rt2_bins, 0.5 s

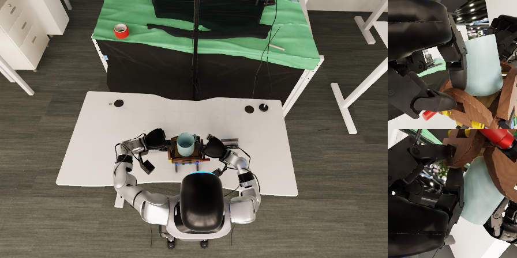R 315 -29 195, 67 37 -64, -5 88 47, 13, tips 4 73 129, 3 94 124, -44 44 62. L 303 125 192, 28 -42 -86, -8 89 -45, 12, tips 18 -72 128, 17 -88 130, -33 -36 59. Camera -133 37 1129, 50 -3 -87, -1 -100 2

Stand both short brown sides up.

0 128 128 128 128 128 128 255 128 128 128 128 128 128 128 128 128 128 128 128 128 129 129 255 128 128 128 128 128 128 128 128 128
